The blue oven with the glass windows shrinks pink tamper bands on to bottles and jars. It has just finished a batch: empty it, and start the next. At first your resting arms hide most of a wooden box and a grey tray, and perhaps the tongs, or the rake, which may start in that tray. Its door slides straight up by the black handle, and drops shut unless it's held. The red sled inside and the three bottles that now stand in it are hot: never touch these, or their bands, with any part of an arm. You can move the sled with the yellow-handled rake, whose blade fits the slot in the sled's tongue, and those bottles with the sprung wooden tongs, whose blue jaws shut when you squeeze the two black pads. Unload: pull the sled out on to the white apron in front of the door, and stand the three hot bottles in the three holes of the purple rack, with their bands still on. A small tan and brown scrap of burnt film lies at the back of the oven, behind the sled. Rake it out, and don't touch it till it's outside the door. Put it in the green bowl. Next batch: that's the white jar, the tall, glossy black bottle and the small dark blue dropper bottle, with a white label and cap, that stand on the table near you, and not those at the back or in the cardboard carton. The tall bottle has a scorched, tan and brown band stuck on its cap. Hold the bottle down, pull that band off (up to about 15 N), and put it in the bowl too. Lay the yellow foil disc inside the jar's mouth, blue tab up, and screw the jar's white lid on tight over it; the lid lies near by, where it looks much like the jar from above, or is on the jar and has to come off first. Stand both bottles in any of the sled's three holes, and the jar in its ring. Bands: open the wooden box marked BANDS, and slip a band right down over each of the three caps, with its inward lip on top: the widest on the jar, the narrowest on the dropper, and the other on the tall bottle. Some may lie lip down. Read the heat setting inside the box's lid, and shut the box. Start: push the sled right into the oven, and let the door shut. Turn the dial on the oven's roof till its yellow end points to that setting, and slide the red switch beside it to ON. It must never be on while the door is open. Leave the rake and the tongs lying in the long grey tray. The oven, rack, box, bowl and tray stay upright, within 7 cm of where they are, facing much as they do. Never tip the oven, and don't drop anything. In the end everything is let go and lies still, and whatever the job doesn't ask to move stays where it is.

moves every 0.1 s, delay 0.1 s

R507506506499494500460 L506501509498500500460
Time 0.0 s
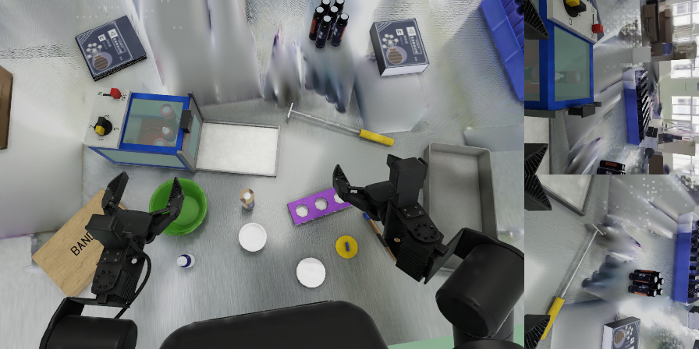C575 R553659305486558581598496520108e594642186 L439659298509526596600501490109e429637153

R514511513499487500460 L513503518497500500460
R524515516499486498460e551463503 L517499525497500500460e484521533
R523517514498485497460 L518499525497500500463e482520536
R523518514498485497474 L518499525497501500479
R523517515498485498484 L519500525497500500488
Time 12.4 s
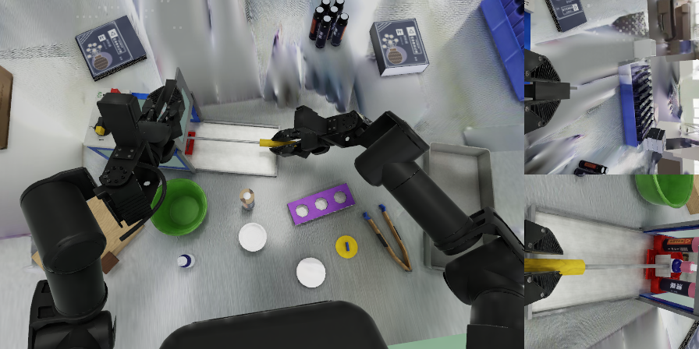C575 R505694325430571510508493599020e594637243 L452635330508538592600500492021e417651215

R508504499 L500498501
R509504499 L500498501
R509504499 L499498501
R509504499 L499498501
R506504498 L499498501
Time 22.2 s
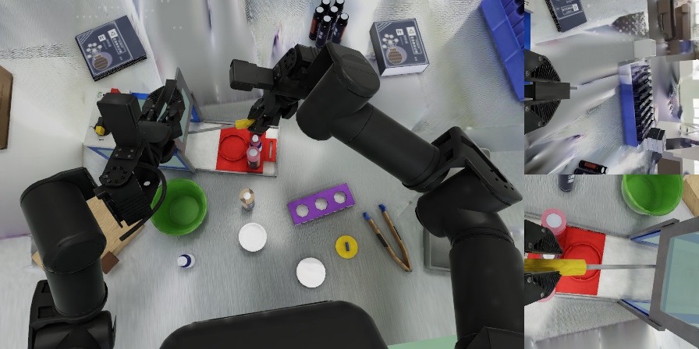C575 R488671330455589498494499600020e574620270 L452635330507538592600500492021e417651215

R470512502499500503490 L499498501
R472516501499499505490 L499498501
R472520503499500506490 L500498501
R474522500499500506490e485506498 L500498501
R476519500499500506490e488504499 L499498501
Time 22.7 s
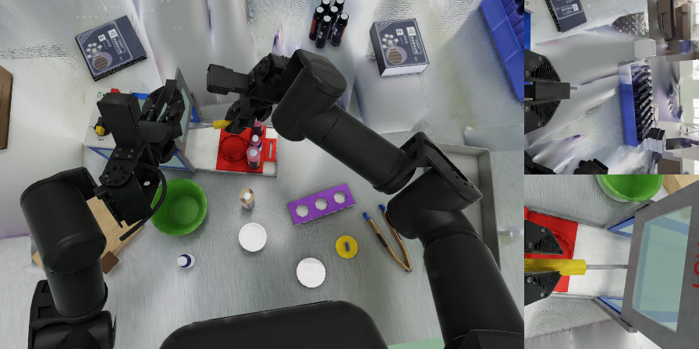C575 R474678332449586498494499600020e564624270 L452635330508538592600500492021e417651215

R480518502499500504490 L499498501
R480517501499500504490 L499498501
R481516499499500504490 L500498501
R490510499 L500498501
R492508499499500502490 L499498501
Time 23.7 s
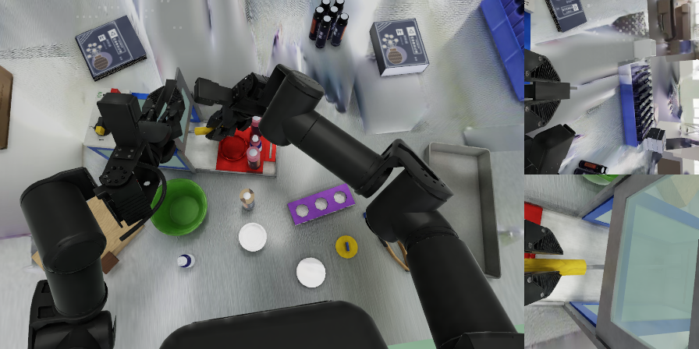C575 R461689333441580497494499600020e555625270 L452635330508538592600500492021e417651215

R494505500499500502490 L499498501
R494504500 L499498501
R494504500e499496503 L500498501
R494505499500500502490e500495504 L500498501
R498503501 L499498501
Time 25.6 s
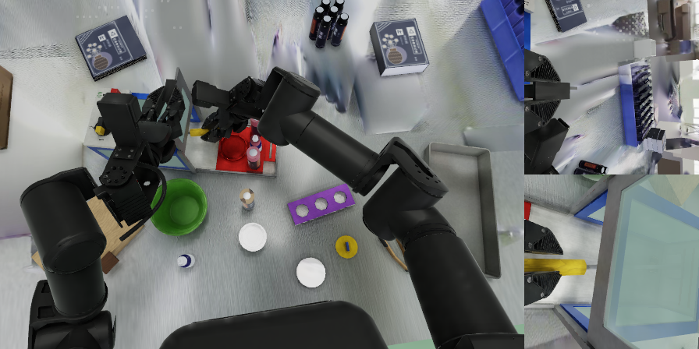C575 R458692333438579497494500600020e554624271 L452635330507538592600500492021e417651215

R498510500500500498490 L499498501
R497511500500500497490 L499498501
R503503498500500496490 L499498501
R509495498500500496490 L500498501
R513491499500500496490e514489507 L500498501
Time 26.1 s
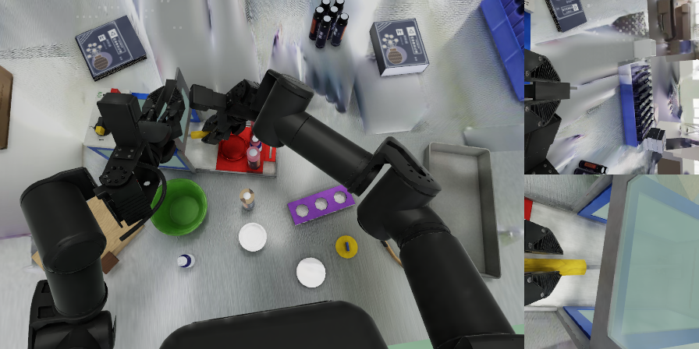C575 R459695332442582497494500600020e552623271 L452635330507538592600500492021e417651215

R514491500501500495490e514488508 L499498501
R515490501501499494490 L499498501
R514490499501500495490 L499498501
R514490499501500495490 L500498501
R513490499500500495490 L500498501
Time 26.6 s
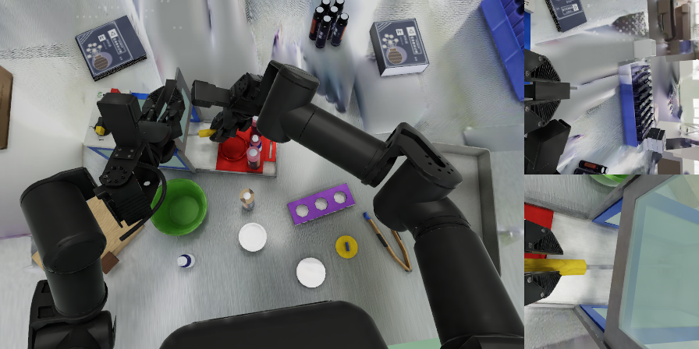C575 R465690332448586497494500600020e557619274 L452635330507538592600500492021e417651215

R511488500500500494490 L499498501
R510487500501500494490 L499498501
R508486499501500493490 L499498501
R508485499501500493490 L500498501
R507485500501500493490e499481509 L500498501
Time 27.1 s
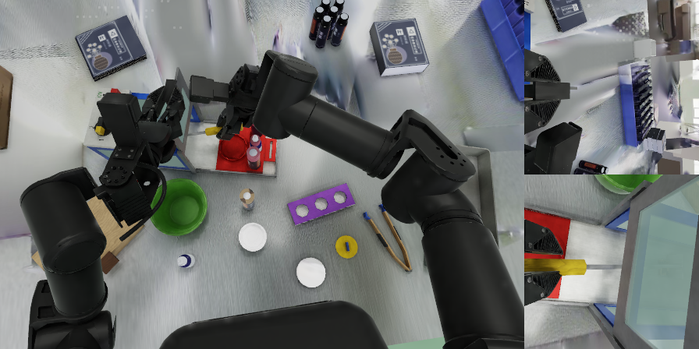C575 R471684331459591498495500600020e559613277 L452635330507538592600500492021e417651215

R507485499501499493490e498480509 L499498501
R510486501501499493490 L499498501
R511487500501500494490 L499498501
R514487499501500494490 L500498501
R516486498501500493490 L500498501
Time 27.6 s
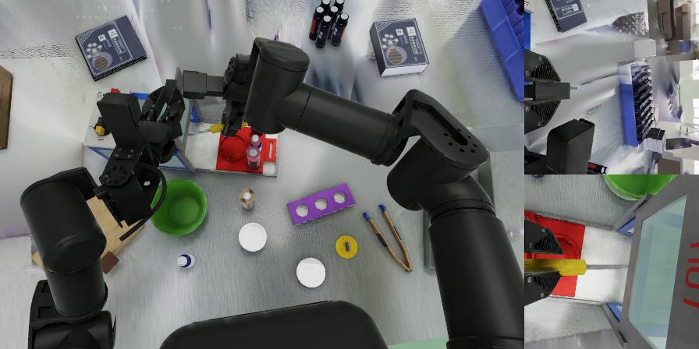C575 R475677330469595498494500600020e559605280 L452635330507538592600500492021e417651215

R520486499501500493490 L499498501
R521486498501500493490 L499498501
R524488499501500493490 L499498501
R523488499501500494490 L500498501
R524490499501501494490 L500498501
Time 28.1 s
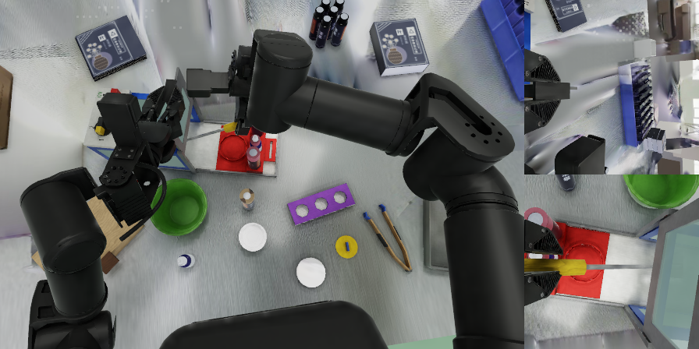C575 R485672328479598499493500600020e562599282 L452635330507538592600500492021e417651215

R524490499501501494490 L499498501
R524491498500500495490 L499498501
R525491499500500495490 L499498501
R522492499501500495490 L500498501
R518492499501500495490 L500498501
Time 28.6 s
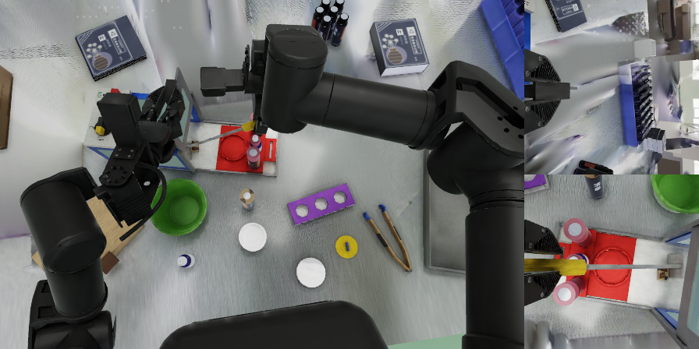C575 R496667327488599499494500600020e568594282 L452635330507538592600500492021e417651215

R516492498501500495490 L499498501
R516492499501501495490 L499498501
R515489501500501503490 L499498501
R515485503500500511490e537498490 L500498501
R521486503500501512490e543499487 L500498501
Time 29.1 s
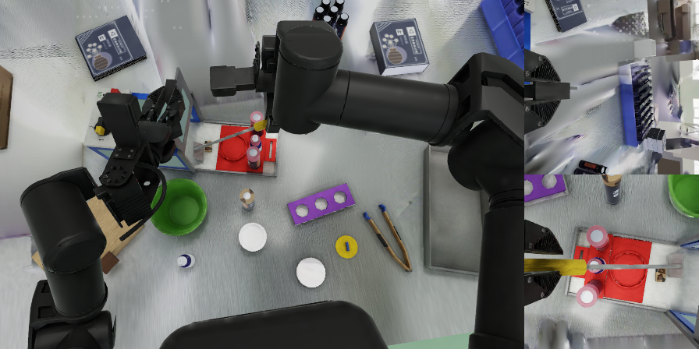C575 R504662327487599499493500600020e575589281 L452635330507538592600500492021e417651215

R522489501500501509490 L499498501
R519492500499501506490 L499498501
R516494500499500505490 L499498501
R509497500 L500498501
R508498499500501502490 L500498501
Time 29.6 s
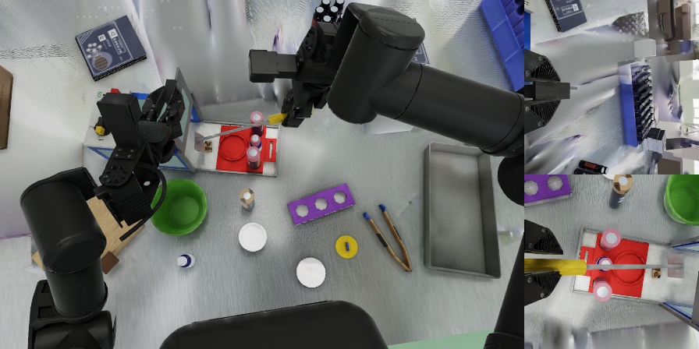C575 R513657327476597499494500600020e590589276 L452635330507538592600500492021e417651215

R507497498500500502490 L499498501
R509497500500501503490 L499498501
R508498500 L499498501
R507498500500500502490 L500498501
R506498500 L500498501
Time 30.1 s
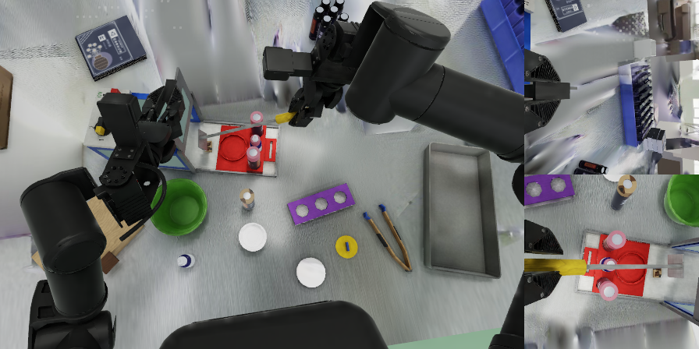C575 R516656327472596499494499600020e594590273 L452635330507538592600500492021e417651215

R507498500499500502490 L499498501
R504499500 L499498501
R502500500 L499498501
L500498501
L500498501
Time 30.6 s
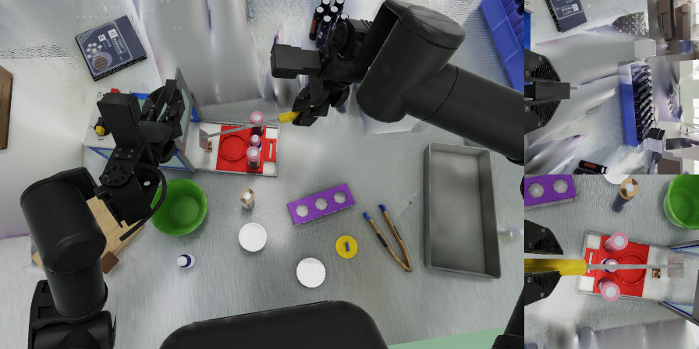C575 R517655327471596498493500600020e598590271 L452635330507538592600500492021e416651213

L499498501
L499498501
L499498501
L500498501
L500498501
L499498501
L499498501
L499498501
L500498501
R515500500501503503490 L500513501
R530500500501505506490 L499528501
R536501500501506506490 L499536499
R534501500501506506490 L500538498
R534500499501506507490 L500540498
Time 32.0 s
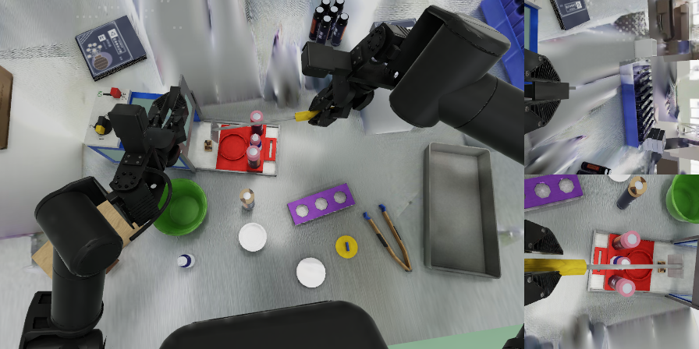C575 R529655327463593502501498600020e607591263 L452645331508536593600500492021e412650206

R535500500501506506490 L500539498
R534501500501505506490 L499538498
R533501499501505507490 L499537498
R538501500501507507490 L500531498
R540501500501507506490 L500524498
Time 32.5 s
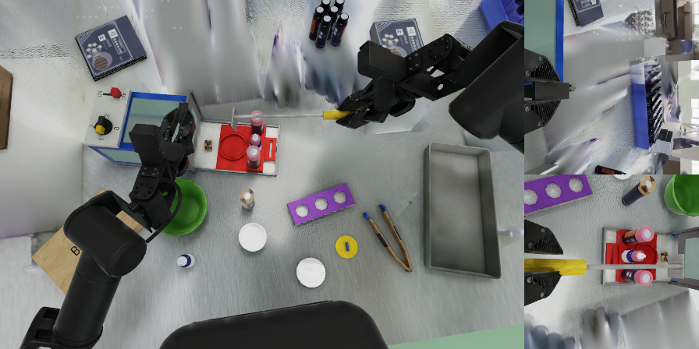C575 R544655327453588507509497600020e618591250 L452660331508536593600500492021e410649199

R536501500501506506490 L500518498
R534505500500506506490 L499511498499500500530
R536510500500506506490 L500506498499500500530
R531514500501505505490 L500503499499500500527
R525516499500504504490 L500502499500500500511
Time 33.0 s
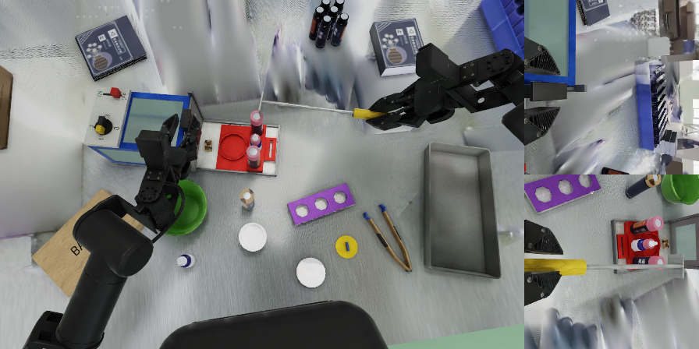C575 R562657328444582514520497598020e625589238 L452666331508537593600500492047e410649197

R518520498500503503490 L500497496
R517523499500504503490 L499493492
R514524498499503503490 L498482486
R512524498499502502490 L497474481
R508520499 L497474483
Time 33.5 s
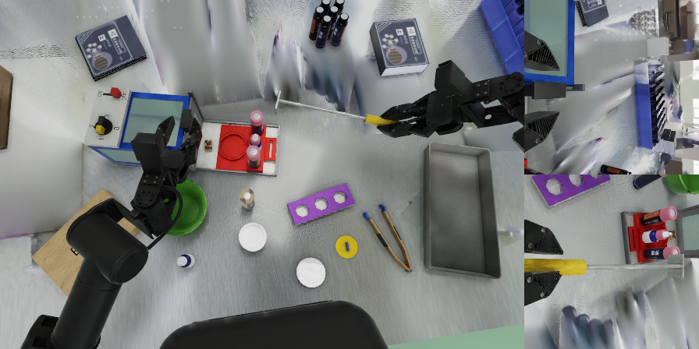C575 R570667328441579517525498597020e626591235 L452659326508537593600500492050e409648195

R508525499500502502490 L498486491
R511532500501502503490 L498497497
R513535498499503503490 L499501498
R512535497499503503490e496519501 L499501498
R511534499500502503490e494522502 L500501499
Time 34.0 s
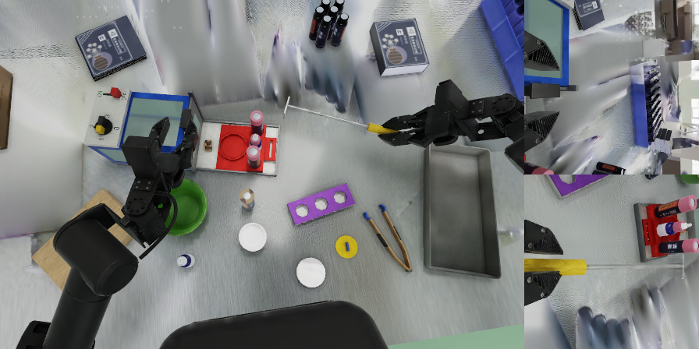C575 R575680328438576520528498596020e625596236 L451655324508537593600500492050e409648193

R511534498500502503490 Le504502499
R510534498499502503490
R510535499500502502490
R507531498500502502490
R503527498
